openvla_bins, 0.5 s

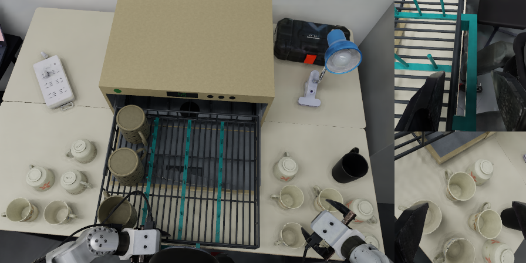R 275 196 746, -30 -30 91, 64 -77 -5, 82. L -74 271 769, 79 27 55, -3 91 -41, 44. Camera 958, 0 -40 -92

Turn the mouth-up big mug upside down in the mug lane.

128 128 128 128 128 128 255 111 110 98 166 127 158 255
